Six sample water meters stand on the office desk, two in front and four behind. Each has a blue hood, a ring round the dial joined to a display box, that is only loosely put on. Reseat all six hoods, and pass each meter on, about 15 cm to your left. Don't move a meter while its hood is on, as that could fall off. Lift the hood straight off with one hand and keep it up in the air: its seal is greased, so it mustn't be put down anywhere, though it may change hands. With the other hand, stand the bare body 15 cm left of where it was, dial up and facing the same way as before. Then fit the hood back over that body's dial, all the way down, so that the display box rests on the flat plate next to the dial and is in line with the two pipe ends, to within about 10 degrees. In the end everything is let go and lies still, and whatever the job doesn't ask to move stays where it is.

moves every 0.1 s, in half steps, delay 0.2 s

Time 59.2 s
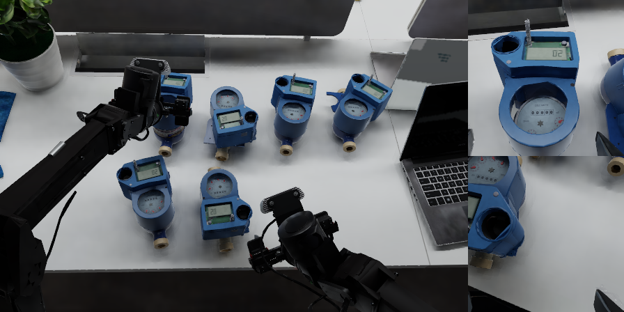C560 R528683312476577559592500538087 L466680384509568573599499488087

L506540528
L503532525
L504524524
L507520526
L506514520
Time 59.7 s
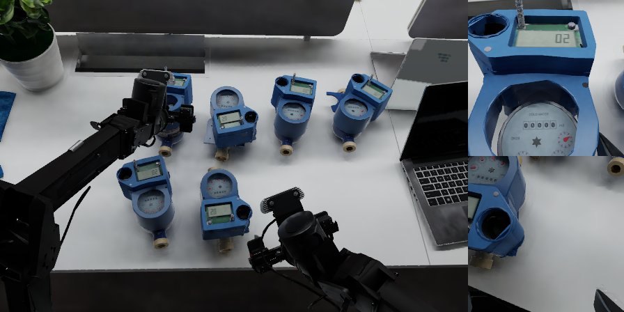C560 R528683312476577559592500538087 L467692389509568573599499489087

L505508515
L504498509504502500479
L503494507504502500479
L502492504504500500480
L502492504503500499480
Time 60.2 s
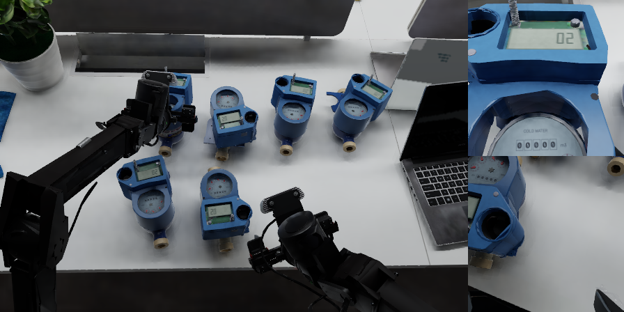C560 R528683312476577559592500538087 L468695392509568573599499489087

L500492504502500501480
L499478509506500499490
L501462513510500499490
L502444508511500498490
L502426504511500498490
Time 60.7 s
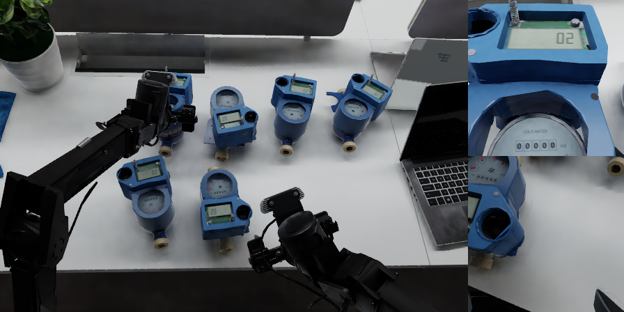C560 R528683312476577559592500538087 L468695392509568573599499489087

L502420501508500498490
L503420502508500498490
L503446502
L503468499
L503478502
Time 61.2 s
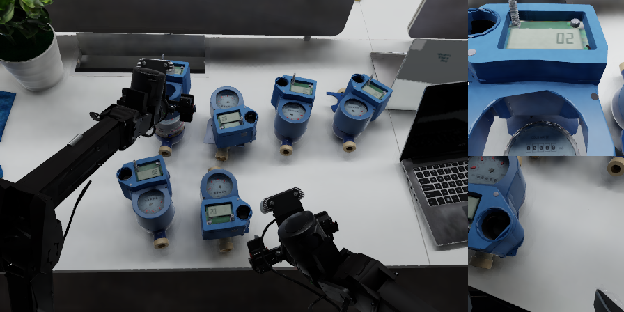C560 R528683312476577559592500538087 L467685393509566575599499489087

L503476502
L505476503
L505474503506500499490
L505478503
L502482501
L499492502
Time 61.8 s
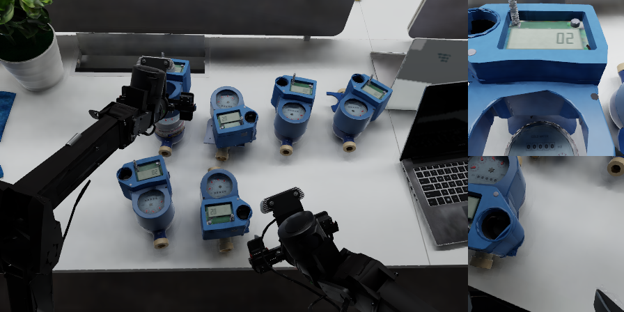C560 R528683312476577559592500538087 L467683393509565575599499489087

hold
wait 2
R491492514502496504500
R483484527504490505500
R468468546506484509500
R459460557508480510500
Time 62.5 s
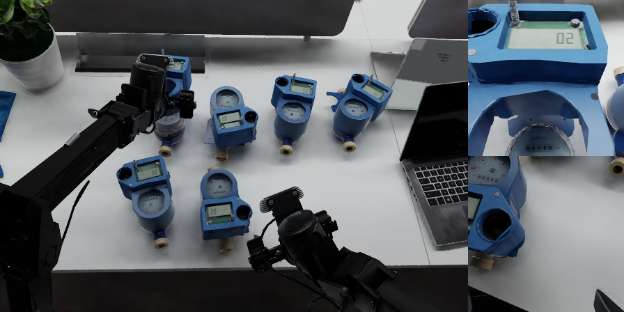C560 R527682314474577559592500540087 L467682393509565576599499489087

R464466546507484507500
R464468546507482507500
R462464552508480510500
R459460557510480511500
R457458556510480511500 L502496489500504500490
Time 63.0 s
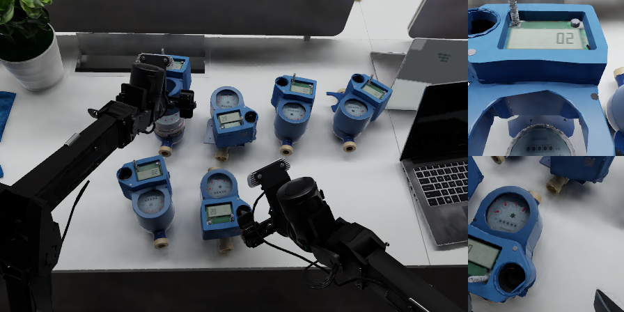C560 R519675326462572558586504552087 L467682393509564576599499489087

R456458558510478511500 L504490479500508500490
R459460557508478510500 L507488474501512498490
R457460556508478510500 L510486461501518498490
R456458555508478510500 L512486448500522500490
R460460553508478510500 L512484444500524500490
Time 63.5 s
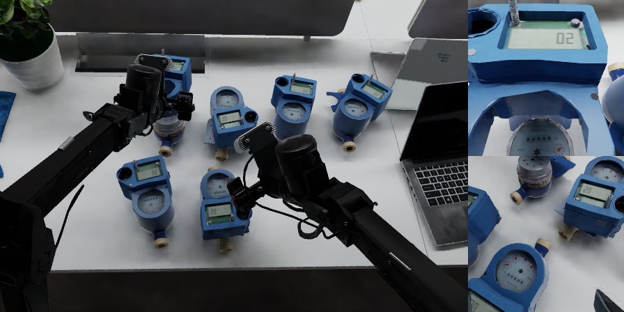C560 R510667340449565555577507564087 L468679389513563576599499484087

R461460551508478510500 L514484438501526498490
R460462553507478511500 L516486430503528499490
R459464550507478511500 L515488427503528499490
R465468544506480509500 L516488434503528499490
R470470536506484506500 L515492446501524498490
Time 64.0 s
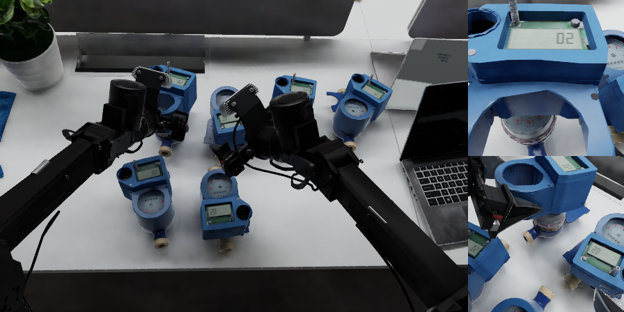C560 R501659354435557550566508575087 L469674374526562574594500466087

R476474527504486505500 L514498455501520498490
R480480520501488506500 L512500463500516500490
R485486512502490504500 L511502471498514499490
R489488510502492504500 L512502474498512499490
R489486510502492504500 L509506475497512498490
